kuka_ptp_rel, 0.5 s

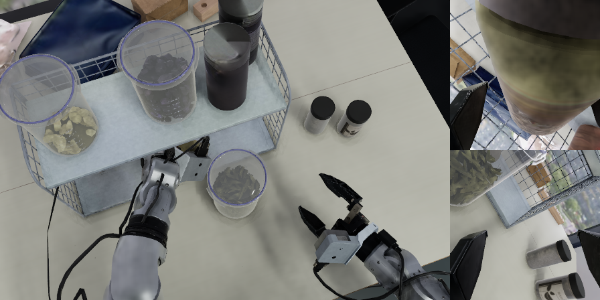R joints 31 -60 -7 -32 -2 -4 -1, 254 -195 114, 91 35 -22, 38 -47 80, 75. L joints -84 9 -81 69 23 3 -32, 464 21 51, 70 -9 -71, -53 59 -60, 79. Camera 128 7 846, 32 -11 -94, -32 -95 0

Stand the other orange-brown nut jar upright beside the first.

R: GRIP(75.9)
L: PTP_REL {A1 -0.07, A2 -0.30, A3 0.14, A4 0.76, A5 -0.30, A6 -0.55, A7 0.38}
L: GRIP(76.7)
